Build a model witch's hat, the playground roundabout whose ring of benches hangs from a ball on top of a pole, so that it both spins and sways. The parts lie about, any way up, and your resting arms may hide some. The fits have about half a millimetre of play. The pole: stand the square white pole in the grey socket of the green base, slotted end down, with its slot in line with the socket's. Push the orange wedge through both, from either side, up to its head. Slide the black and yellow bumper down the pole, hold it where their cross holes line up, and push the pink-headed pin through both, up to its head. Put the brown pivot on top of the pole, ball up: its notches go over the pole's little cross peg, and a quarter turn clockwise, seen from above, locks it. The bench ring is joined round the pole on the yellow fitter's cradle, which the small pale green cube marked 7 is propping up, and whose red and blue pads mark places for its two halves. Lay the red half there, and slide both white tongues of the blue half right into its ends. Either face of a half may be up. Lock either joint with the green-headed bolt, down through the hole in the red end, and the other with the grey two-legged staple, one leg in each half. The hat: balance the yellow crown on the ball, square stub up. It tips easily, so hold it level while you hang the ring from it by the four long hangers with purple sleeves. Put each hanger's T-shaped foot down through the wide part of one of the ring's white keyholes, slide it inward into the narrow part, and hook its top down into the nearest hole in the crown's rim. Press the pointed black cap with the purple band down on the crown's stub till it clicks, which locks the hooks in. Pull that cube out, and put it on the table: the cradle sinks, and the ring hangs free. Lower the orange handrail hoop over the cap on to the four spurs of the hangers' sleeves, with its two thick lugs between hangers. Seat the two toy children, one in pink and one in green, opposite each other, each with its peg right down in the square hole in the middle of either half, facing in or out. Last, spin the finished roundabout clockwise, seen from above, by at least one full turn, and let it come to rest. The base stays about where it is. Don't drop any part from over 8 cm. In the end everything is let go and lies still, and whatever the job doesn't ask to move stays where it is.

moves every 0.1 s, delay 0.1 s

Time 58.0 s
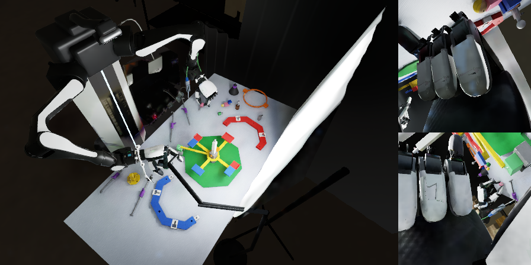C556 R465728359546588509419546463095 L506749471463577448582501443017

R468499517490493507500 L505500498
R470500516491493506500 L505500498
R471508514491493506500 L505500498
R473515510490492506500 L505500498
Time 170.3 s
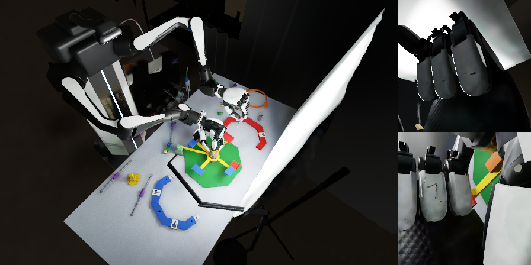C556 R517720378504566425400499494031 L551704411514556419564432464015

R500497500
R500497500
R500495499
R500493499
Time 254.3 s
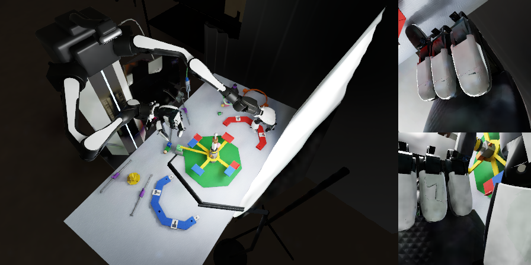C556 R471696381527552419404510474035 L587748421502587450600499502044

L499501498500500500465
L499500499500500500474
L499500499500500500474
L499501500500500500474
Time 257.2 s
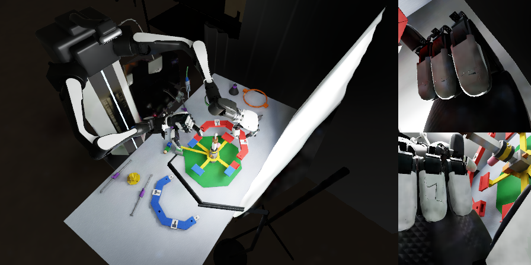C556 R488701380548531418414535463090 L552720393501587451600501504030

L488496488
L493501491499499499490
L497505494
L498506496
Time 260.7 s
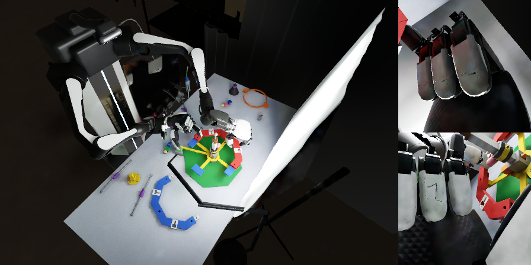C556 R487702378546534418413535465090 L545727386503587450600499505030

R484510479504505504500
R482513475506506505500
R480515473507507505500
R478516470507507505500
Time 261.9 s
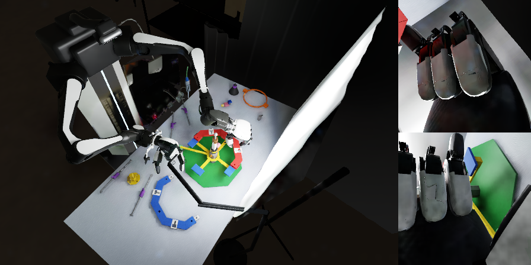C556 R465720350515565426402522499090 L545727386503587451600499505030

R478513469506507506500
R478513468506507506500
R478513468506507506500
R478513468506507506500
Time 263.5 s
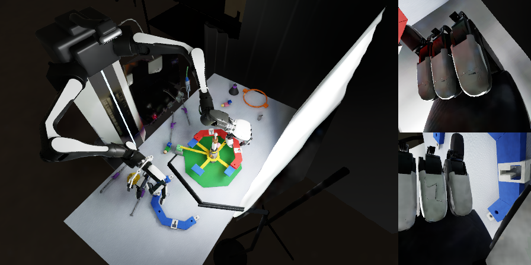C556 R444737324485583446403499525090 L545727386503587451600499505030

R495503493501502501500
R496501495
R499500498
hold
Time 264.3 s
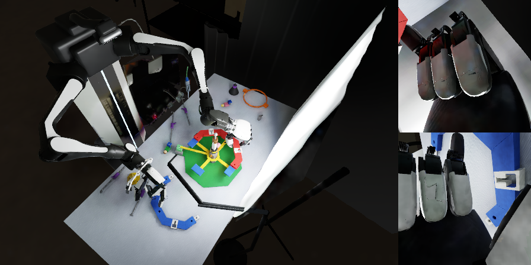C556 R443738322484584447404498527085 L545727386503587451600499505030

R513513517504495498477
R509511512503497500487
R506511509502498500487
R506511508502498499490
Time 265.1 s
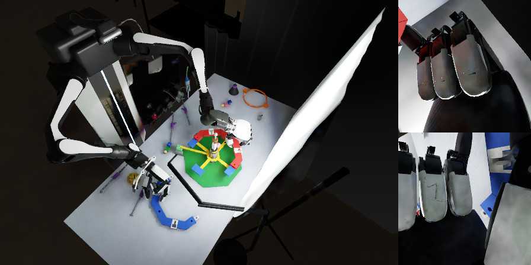C556 R448745328489587452402500522049 L545727386503587451600499505030

R500509501
R499509500
R499508500
R500505501
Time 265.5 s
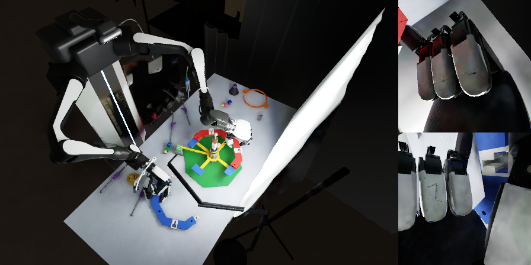C556 R448748328489587452402500522048 L545727386503587451600499505030

R500502501
R500501501500500500460
R500501501500500500460
R500501501500500500469
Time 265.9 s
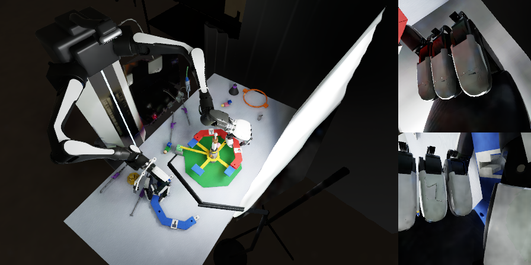C556 R448749328489587452402500522033 L545727386503587451600499505030

R500501501500500500473
R500500501500500500473
R500500500500500500473
hold
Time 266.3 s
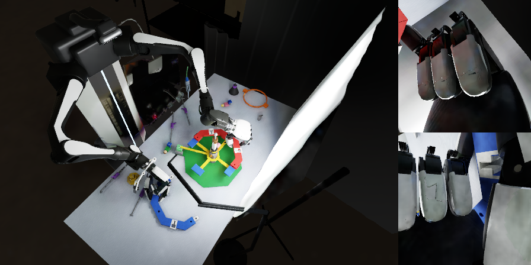C556 R448749328489587452402500522031 L545727386503587451600499505030

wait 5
R500485500
R500471500
R510464507501498499490
R519462512501496498490
R526470519502495497490
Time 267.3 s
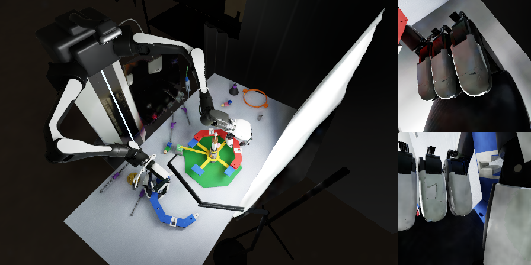C556 R449742330488587453402497520031 L545727386503587451600499505030

R528477523502494497490
R529481525502494497490
R521487518502496497490
R522487519501496497490
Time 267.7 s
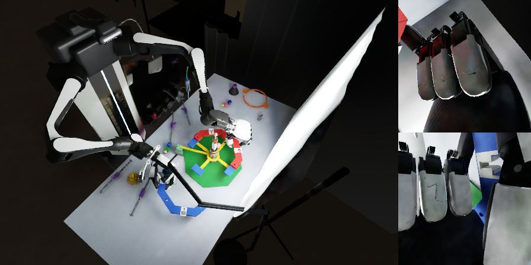C556 R458734337493588453401499513031 L545727386503587451600499505030

R524484521500496498490
R528481524500496497490
R531480527500495497490
R530480527500495498490
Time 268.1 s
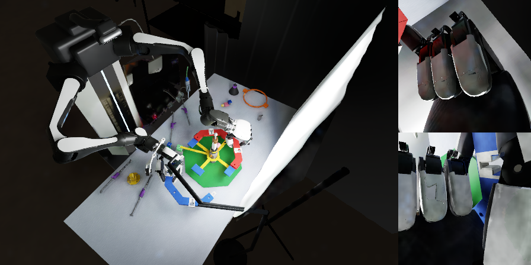C556 R466729344496588453400500508031 L545727386503587451600499505030

R529480527500495498490
R529485528500494497490
R527491526499494497490
R522496524499494498490
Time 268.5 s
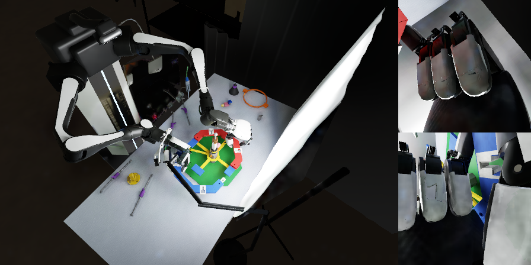C556 R476724354501588452400501501031 L545727386503587451600499505030

R518497520499495499490
R512497513499497499490
R508502508
R506506505500499499490
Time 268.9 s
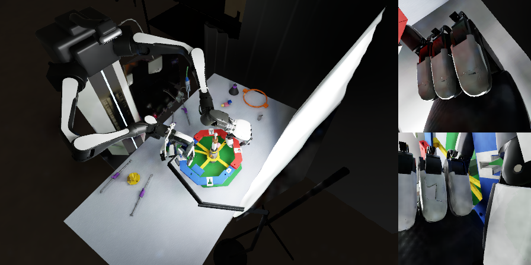C556 R482723361504587452400502495031 L545727386503587451600499505030

R504508504
R502509503
R503507503
R503506503499499500490
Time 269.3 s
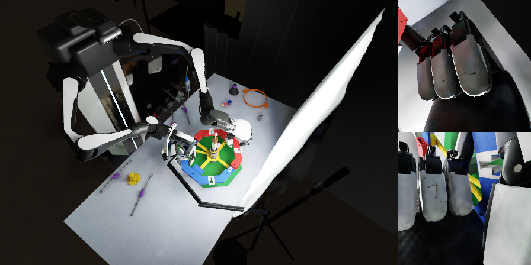C556 R483726362505587451400502494031 L545727386503587451600499505030

R503506503
R502506503
R502503501
hold
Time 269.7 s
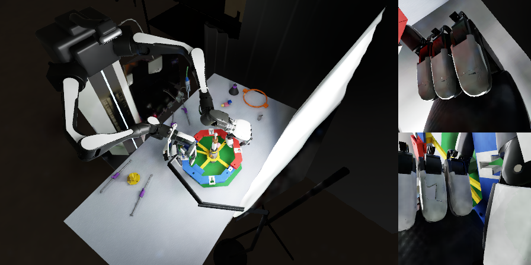C556 R484728363505587451400502494031 L545727386503587451600499505030

hold
hold
R501498497500499501490
R503496496
R503496496501499501490
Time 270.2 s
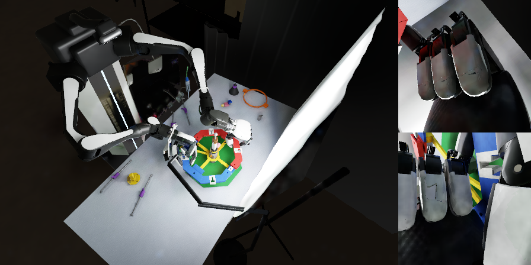C556 R484728363505587451400502493031 L545727386503587451600499505030

R504495495501499501490
R504495495501498502490
R505494494501498502490
R505494495501498501490
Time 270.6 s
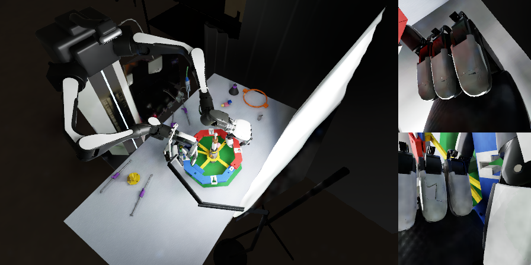C556 R485727362504588452400499490031 L545727386503587451600499505030

R506494496502497501490
R506494496502497502490
R500500500500500500490
R500500500500500500490
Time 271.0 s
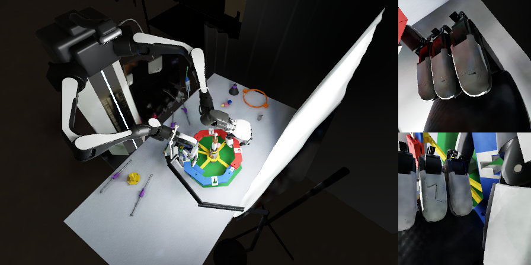C556 R486727360502589455401496489031 L545727386503587451600499505030

hold
R501498500
R502498500
R501498500
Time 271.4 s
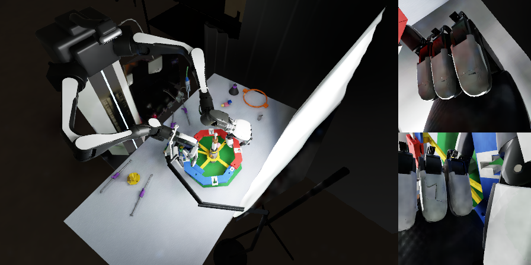C556 R486727360502589454401496489031 L545727386503587451600499505030

R499499498
R497500496
R496500494
R496499492
R496499493
R499498493500499500490
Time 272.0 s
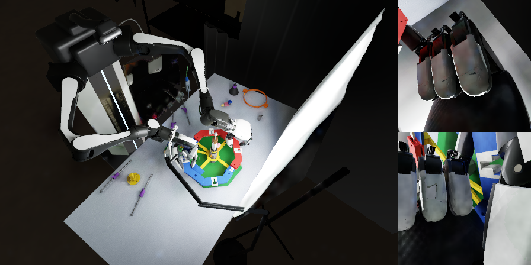C556 R485727359502589454401496488031 L545727386503587451600499505030

R502497493500498501490
R503496492
R504495493501499501490
R504495493501499501490
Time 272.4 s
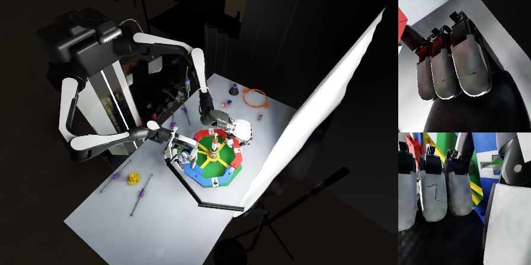C556 R486726358502589455401495485031 L545727386503587451600499505030

R505494492502498501490
R504495492
R505495493501498500490
R505495493501497501490
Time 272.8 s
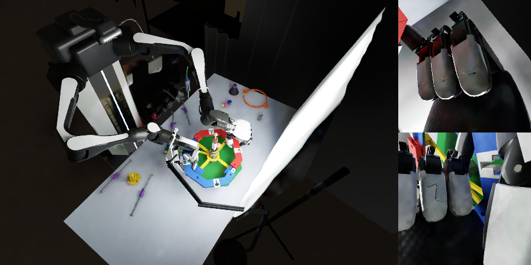C556 R487725356501590457402493482031 L545727386503587451600499505030

R505495494502497501490
R505494494502497501490
R505494494
R506494495501498500490
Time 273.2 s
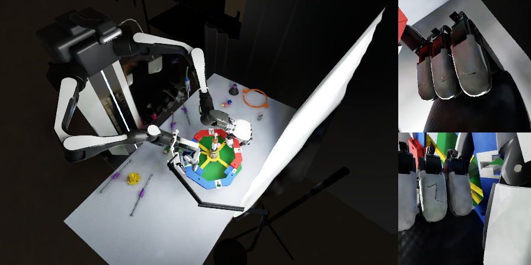C556 R488724353501591458403491479031 L545727386503587451600499505030

R506495495502497501490
R506495495502497501490
R506494496502497500490
R505495495501497500490
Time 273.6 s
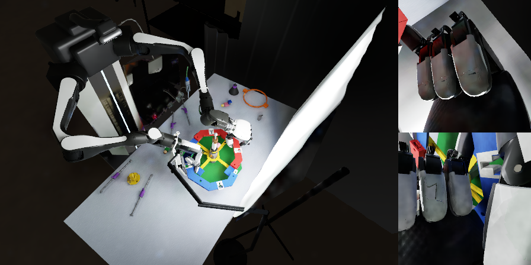C556 R490723350500592460404489476031 L545727386503587451600499505030

R506495495502497500490
R504495497
R504495496501499500490
R504495496501498501490
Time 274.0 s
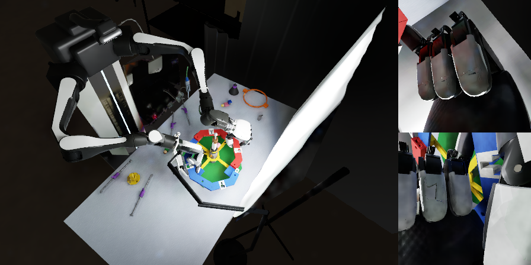C556 R491722349501592461405489472031 L545727386503587451600499505030

R504496498
R502497498
R501498498
R500498499
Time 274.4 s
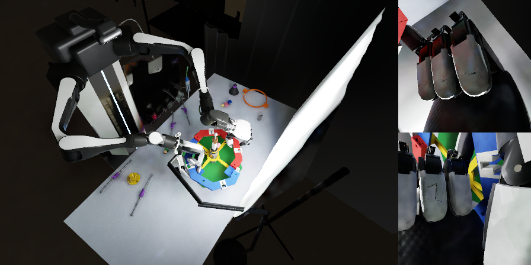C556 R492722349500593463405489470031 L545727386503587451600499505030

hold
R498496497
R496494493500499500490
R493493489
R492493487
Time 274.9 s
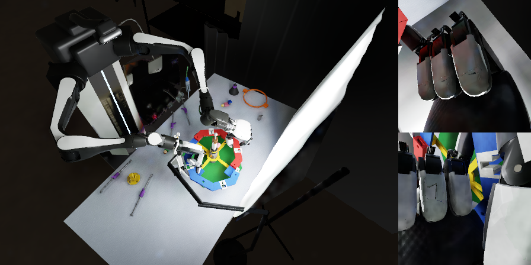C556 R492720348501593462406488469031 L545727386503587451600499505030

R493498495499502499490
R494503504499504498490
R494506511497503498490
R494509516497503499490
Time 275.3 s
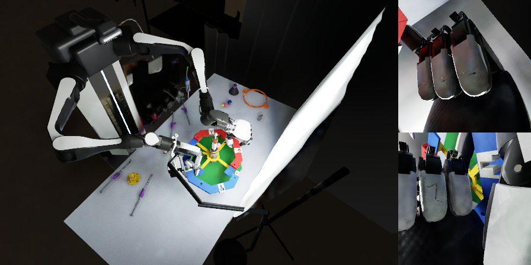C556 R489718346502592461404491474031 L545727386503587451600499505030

R494510519497504499490
R493509520497505498490
R493509522496505497490
R492510522496505497490
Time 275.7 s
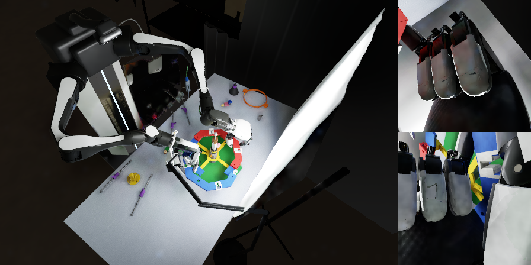C556 R487721351503591458402494481031 L545727386503587451600499505030

R492511522497505498490
R493510521497505498490
R496507516498503499490
R496506514498502499490
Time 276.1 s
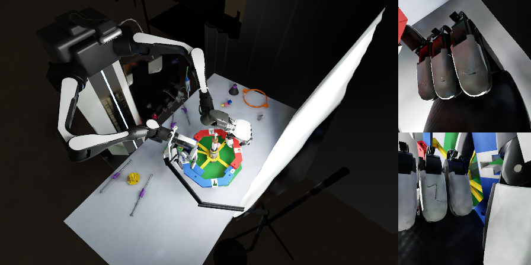C556 R485723357503588453401497489031 L545727386503587451600499505030

R496505512498503498490
R496505510498503498490
R497506511499502499490
R498504509
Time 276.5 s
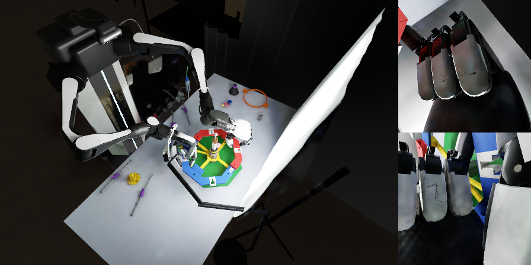C556 R484725360503587451400500493031 L545727386503587451600499505030

R500505506
R502506504499501500490
R502505503
R501503502
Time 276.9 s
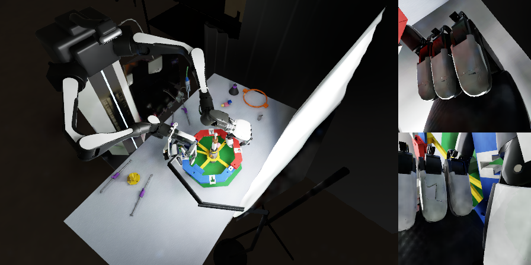C556 R484726363503587451400500494031 L545727386503587451600499505030

hold
hold
hold
hold
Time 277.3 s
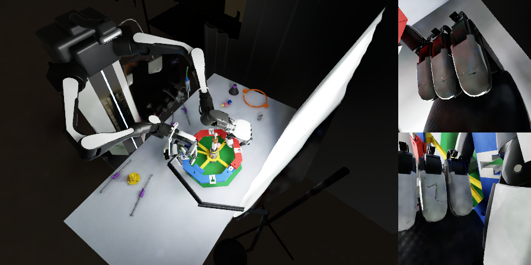C556 R484727363502587451400499494031 L545727386503587451600499505030

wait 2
R500501500
R501502500
R501501501
R502500502
R502499502
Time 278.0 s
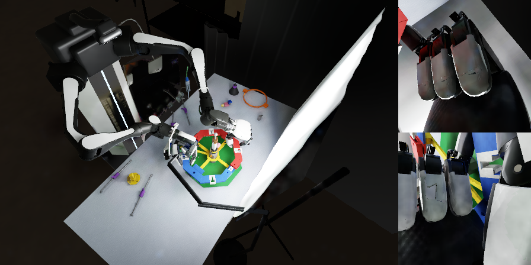C556 R484727363502587450400500495031 L545727386503587451600499505030

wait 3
R500502501
R500502501502500501490
R500502502
R502500502
